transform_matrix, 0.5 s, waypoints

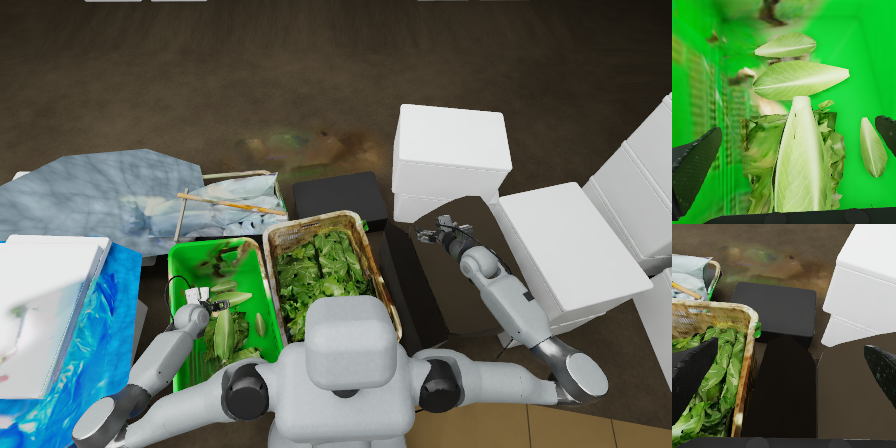R 546 -333 650, 79 21 -57, 27 -96 2, 100. L 374 466 378, 45 7 -89, 16 -99 0, 100. Camera -145 38 1762, 53 -4 -85, -4 -100 2
right matrix: 0.546 0.270 0.793 0.546 0.172 -0.963 0.209 -0.333 0.820 0.022 -0.572 0.650; gripper: 0.100
left matrix: 0.877 0.163 0.451 0.374 0.145 -0.987 0.074 0.466 0.457 0.001 -0.889 0.378; gripper: 0.100

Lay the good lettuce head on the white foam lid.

left matrix: 0.888 0.159 0.431 0.363 0.122 -0.986 0.112 0.474 0.443 -0.047 -0.895 0.360
